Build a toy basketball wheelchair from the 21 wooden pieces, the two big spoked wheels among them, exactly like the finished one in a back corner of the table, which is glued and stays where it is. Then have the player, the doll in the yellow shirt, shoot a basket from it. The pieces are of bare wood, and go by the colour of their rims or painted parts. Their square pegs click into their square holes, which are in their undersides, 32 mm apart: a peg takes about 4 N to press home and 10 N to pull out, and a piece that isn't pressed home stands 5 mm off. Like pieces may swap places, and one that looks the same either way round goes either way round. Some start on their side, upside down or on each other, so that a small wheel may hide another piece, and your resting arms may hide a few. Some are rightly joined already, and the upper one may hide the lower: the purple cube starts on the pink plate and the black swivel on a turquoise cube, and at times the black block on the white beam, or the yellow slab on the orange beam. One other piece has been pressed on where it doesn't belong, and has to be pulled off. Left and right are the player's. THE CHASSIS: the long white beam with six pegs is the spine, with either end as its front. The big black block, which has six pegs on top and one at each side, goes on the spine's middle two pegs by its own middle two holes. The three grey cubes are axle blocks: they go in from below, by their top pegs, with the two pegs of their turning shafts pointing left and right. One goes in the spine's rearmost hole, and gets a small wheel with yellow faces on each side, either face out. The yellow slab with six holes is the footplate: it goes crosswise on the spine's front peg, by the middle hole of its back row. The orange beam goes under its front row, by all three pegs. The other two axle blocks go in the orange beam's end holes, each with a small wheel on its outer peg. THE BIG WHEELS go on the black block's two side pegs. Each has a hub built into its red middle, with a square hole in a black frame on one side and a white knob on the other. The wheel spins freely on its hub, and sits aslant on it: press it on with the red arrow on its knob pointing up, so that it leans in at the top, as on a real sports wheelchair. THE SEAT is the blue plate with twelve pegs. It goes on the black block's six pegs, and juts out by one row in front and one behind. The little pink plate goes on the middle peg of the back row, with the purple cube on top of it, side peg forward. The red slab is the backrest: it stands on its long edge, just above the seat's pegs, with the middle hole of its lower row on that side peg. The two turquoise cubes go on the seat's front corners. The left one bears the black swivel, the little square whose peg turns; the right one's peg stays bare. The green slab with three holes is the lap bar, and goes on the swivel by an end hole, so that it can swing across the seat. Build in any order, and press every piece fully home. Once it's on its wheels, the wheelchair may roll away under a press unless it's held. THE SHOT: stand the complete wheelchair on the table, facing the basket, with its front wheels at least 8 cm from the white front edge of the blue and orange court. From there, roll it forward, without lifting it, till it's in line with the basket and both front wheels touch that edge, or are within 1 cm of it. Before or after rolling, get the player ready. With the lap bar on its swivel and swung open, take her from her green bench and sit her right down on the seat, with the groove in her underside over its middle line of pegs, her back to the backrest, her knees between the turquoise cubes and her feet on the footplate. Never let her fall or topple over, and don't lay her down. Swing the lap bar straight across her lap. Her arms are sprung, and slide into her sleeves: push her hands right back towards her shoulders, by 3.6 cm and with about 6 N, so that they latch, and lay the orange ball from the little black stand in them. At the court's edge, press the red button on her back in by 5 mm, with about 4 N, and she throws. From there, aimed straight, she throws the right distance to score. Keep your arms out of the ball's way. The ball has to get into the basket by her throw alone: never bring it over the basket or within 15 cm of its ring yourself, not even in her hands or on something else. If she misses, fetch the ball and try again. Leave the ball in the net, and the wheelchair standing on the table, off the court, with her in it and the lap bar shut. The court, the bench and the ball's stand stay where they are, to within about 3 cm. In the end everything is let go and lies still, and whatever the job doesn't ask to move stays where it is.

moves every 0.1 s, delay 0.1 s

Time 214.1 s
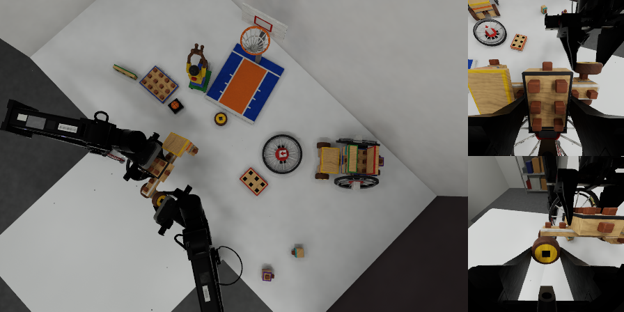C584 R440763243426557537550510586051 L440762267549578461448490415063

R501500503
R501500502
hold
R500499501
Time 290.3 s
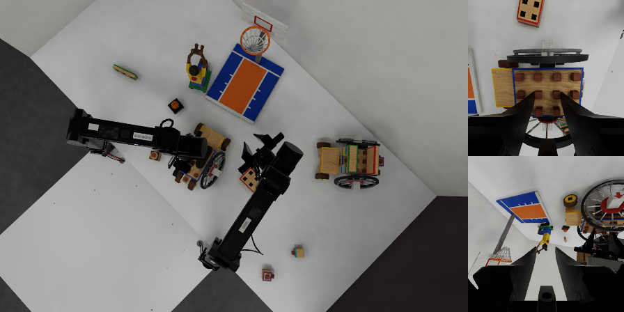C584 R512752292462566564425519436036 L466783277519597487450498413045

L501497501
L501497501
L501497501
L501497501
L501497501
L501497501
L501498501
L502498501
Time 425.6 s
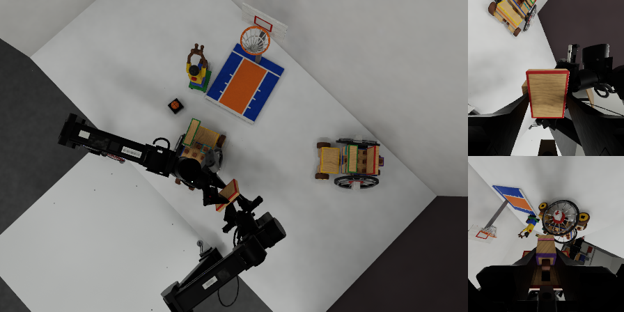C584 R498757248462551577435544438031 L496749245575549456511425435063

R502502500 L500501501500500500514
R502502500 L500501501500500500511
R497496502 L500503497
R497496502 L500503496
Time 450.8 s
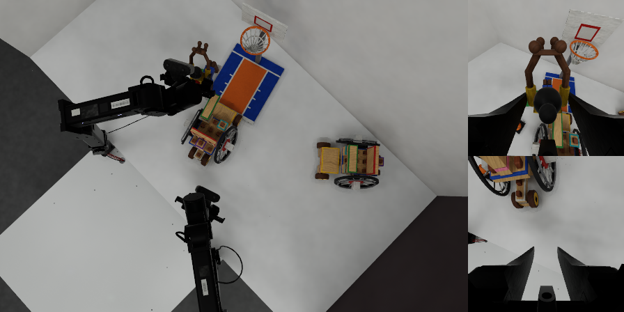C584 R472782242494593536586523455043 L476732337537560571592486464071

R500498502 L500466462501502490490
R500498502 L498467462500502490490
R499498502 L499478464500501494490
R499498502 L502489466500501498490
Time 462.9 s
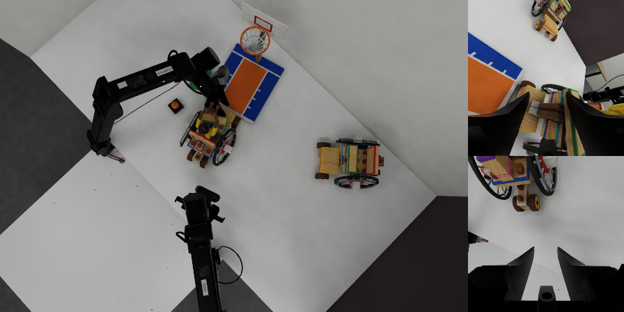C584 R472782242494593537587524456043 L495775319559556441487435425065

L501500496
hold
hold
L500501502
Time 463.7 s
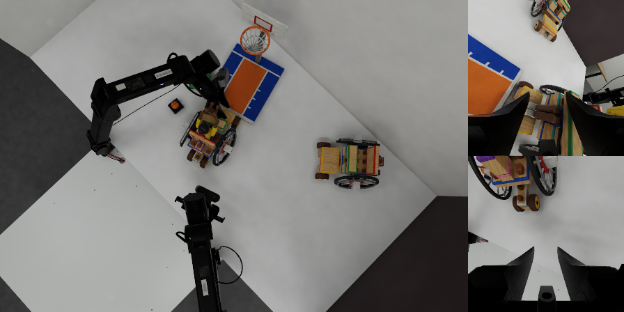C584 R472782242494593537587524456043 L495774318560556443488436424065

L500500510
L500500504
hold
hold
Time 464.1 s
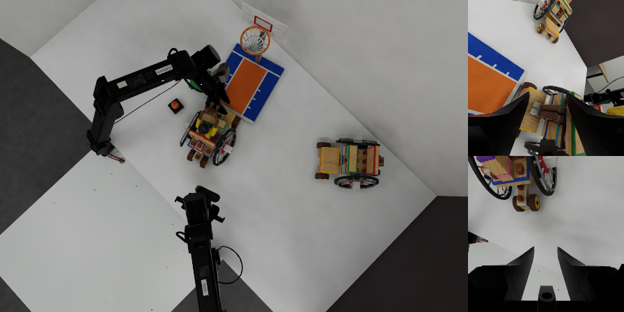C584 R472782242494593537587524456043 L495773321560557443488436424065

hold
L497503498
L495505496
L497503492
L500499489
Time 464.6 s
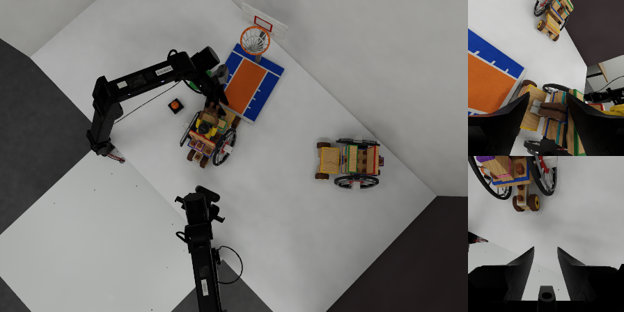C584 R472782242494593537587524456043 L494775320559557443489435425065

L501497489
L501498492
L501499497
hold
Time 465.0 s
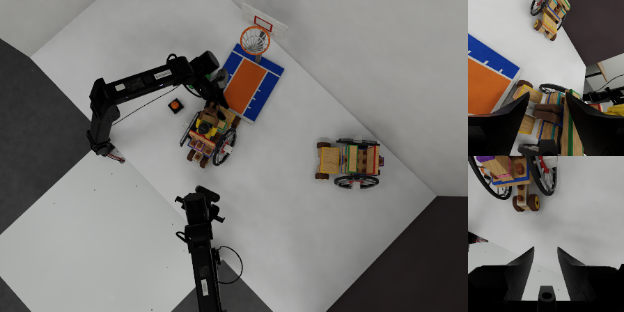C584 R472782242494593537587524456043 L494775316559556442487435425065

hold
hold
L501499506
L502497511
L502497512
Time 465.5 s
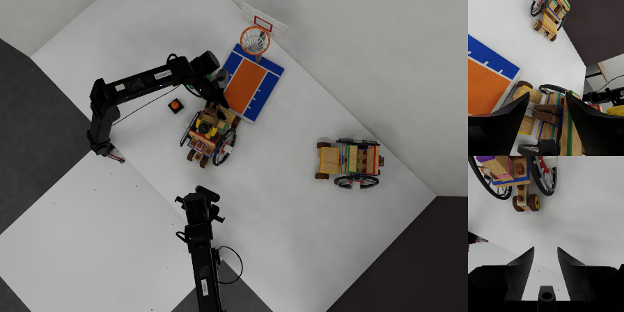C584 R472782242494593537587524456043 L495774317560556443488436424065

L501499509
L500500504
hold
hold
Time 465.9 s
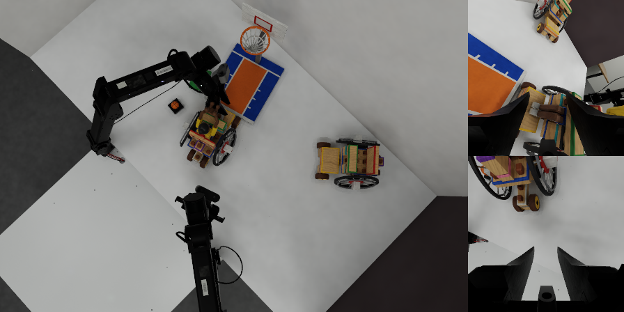C584 R472782242494593537587524456043 L495774320560557443488436424065

hold
hold
hold
hold
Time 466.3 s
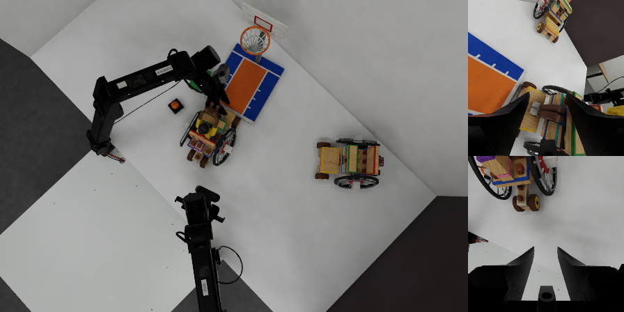C584 R472782242494593537587524456043 L495774320560557443488436424065

hold
hold
R502489511503500497500 L501495506
R504479522506500495500 L501490512
R507465537510500491505 L501474513
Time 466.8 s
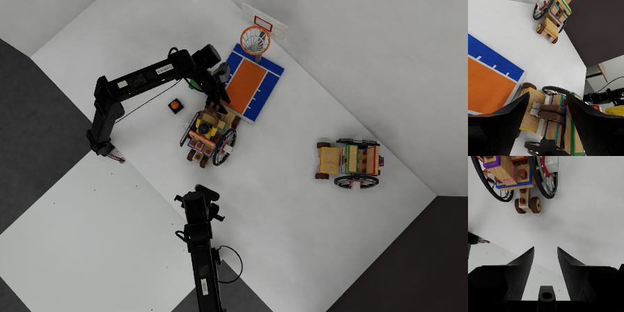C584 R472779245495592539587523457043 L496772322560556443488436424065

R509455548512500488505 L502460510
R510449554514500486507 L496453501500500502492
R510449553514501485505 L490456496500499504493
R509451554514502485507 L476481498504495513491
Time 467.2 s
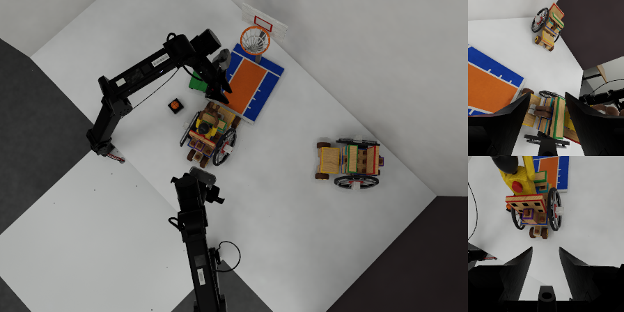C584 R475761263507584554590518460051 L497755325561556444487437423060

R509453556514503484505 L465507502509491522494
R508457560516505483500 L451524508515488530492
R507459562517506483500 L443528510519487532495
R507466558516507485500 L434528512521488532495
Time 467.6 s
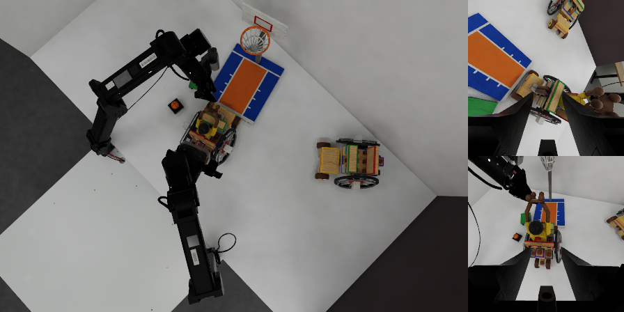C584 R477742289528566570591506458056 L480758327544581461516451414049

R507471554514507486500 L429525514522489532500
R506484535509505491500 L427521515522490530500
R504496519504503495500 L427518514522492529500
R503499507 L447529512517494521500
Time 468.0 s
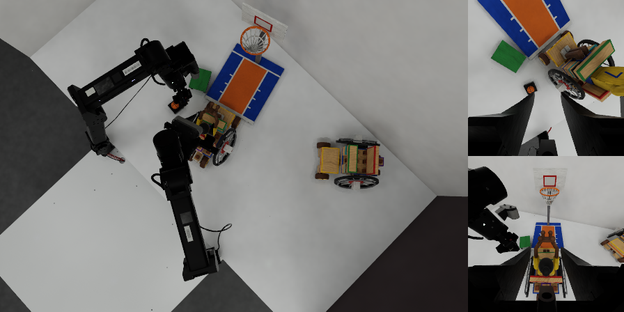C584 R479735304539553575588501453056 L453767331512599489538486409047

R502501504 L466543511513496514500
R501501502 L486555508508498506500
R501501502 L496558505505499501500
R501501502 L501540504504499499500
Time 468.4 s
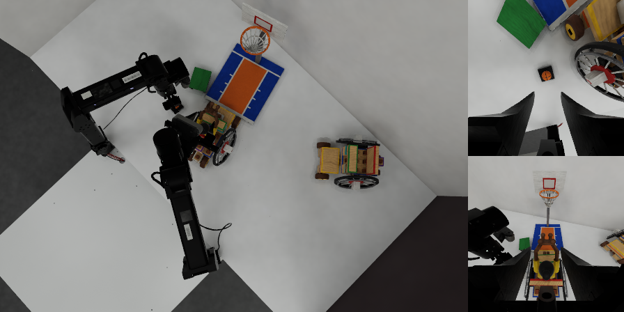C584 R479735304540552576588501453056 L443787332498600497541498409047

R501501502 L502522504503499498500
L501507503503499499500
L499502502
L498499502
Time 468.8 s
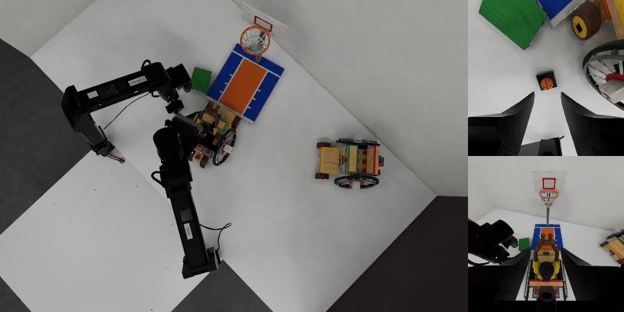C584 R479735305541552575588500452056 L444793333500600499541499409047

L498499501
L498499501
L498499501
L498500501
hold
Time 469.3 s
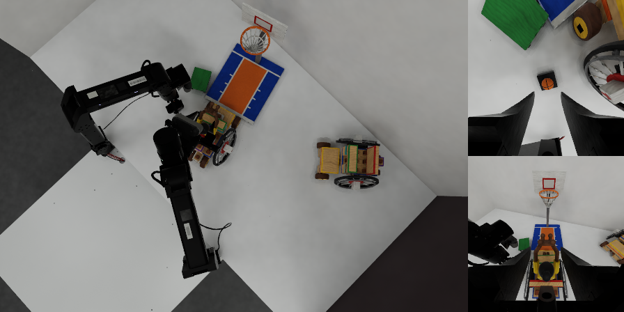C584 R480735305541552575588500452056 L443793333500600500542500409047

hold
hold
hold
R505505507
R510509515
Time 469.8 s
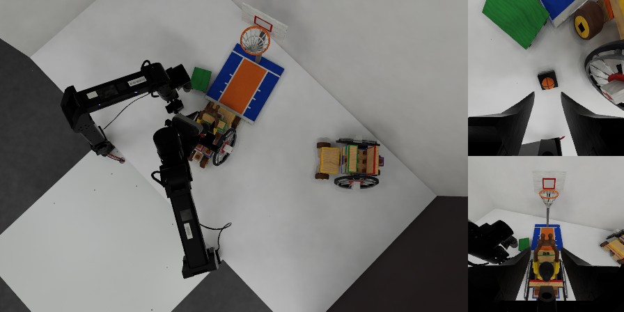C584 R480735305541552575588500452056 L443793333499600500542501409047

R508510515
R503509512
R501505508
R500505506
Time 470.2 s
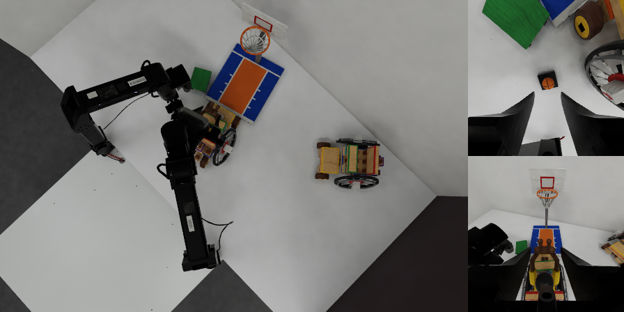C584 R484738310542551575587500451056 L443793333499600500542501409047

R499503504
R498502502
R498502501
R498501501
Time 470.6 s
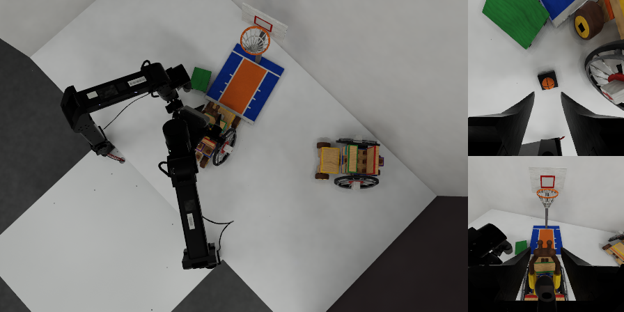C584 R484739311542551575587500451056 L443793333499600500542501409047

R498501501
R498501500
R498501500
hold
hold
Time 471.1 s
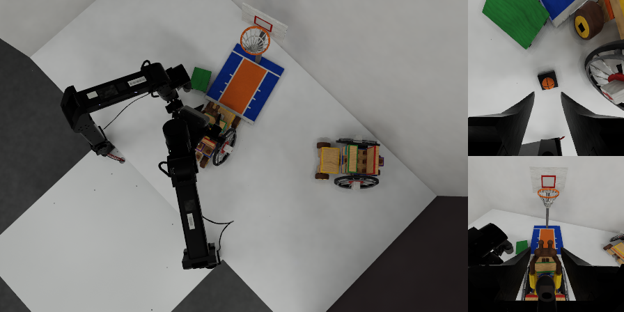C584 R484739311541552575588500452056 L443793333499600500542501409047

R499500500500499501460
R499500500500499501460
R500501500500500500460
R500500499500500500460
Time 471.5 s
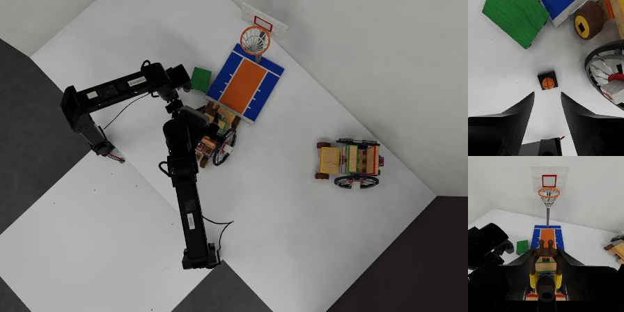C584 R483739311540552575588501453042 L443793333499600500542501409047

R500500499500500500460
R499508497498500500490
R497516494497500500490
R496523491495500499490
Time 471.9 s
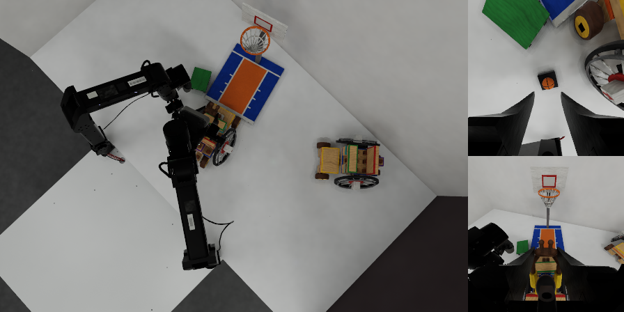C584 R483741310540552576588501453042 L443793333499600500542501409047

R497525491494500499490
R499520493495500499490
R499521493494500499490
R498523493493500499490
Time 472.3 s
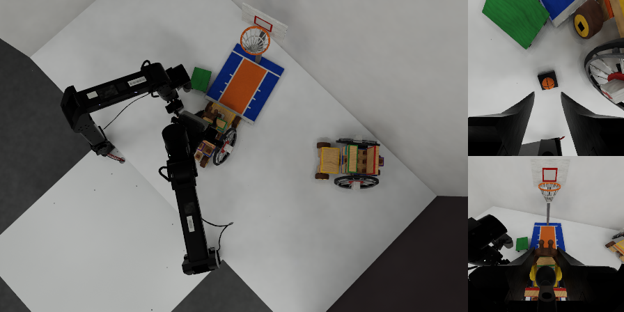C584 R482744309540552576588501453042 L443793333499600500542501409047

R498526492492500499490
R499524494492500499490
R499524494492499498490
R499525493491499498490
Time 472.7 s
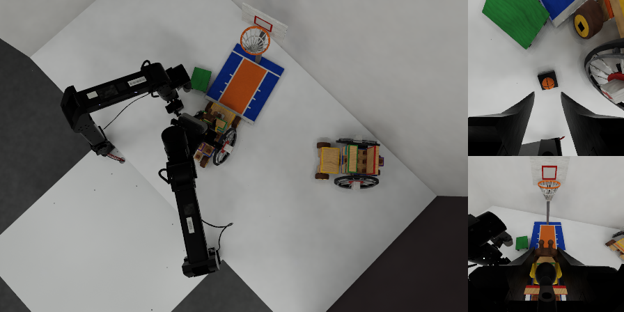C584 R481746307540552575588501453042 L443793333499600500542501409047

R499526493491499498490
R500524493491499499490
R499526493490499498490
R499529492490499498490
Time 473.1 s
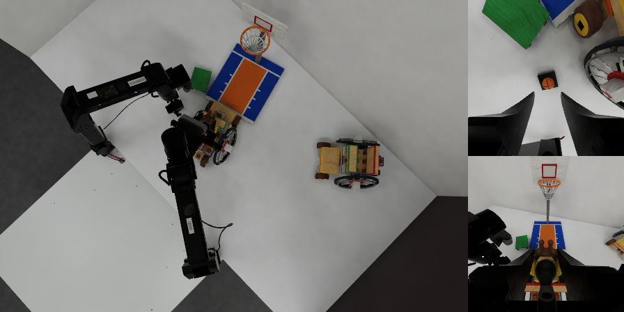C584 R481747307540552576588501452042 L443793333499600500542501409047

R499529492489499498490
R499528492489499498490
R500527493489499498490
R500527493489499498490
